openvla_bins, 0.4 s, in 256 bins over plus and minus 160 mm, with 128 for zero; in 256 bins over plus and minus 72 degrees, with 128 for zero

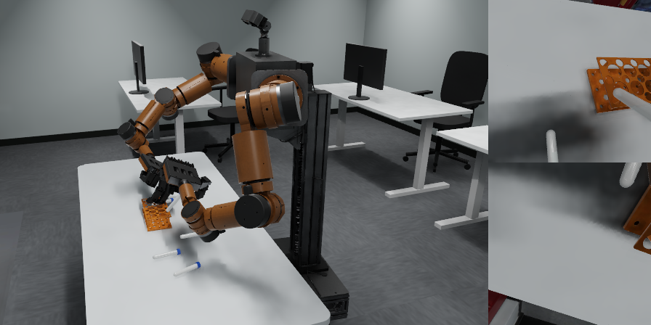R -390 158 1988, -33 92 18, 5 -18 98, 51, tips -93 -73 150, -114 -134 144, -80 -143 149, -37 -90 43, -19 -109 35. L -256 121 1805, -28 78 56, -72 -56 41, 20, tips -95 80 143, -92 109 145, -58 111 138, -37 91 43, -19 109 35. Base. Head 0 60. Camera 886, 0 -94 -34

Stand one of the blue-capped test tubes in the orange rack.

128 128 128 128 128 128 84 128 128 128 128 128 128 128 128 128 128 128 128 128 128 128 91 123 131 153 109 74 31 128 128 128 128 128 128 128 128 128 128 128 128 128 128 128 128 128 128 128 128
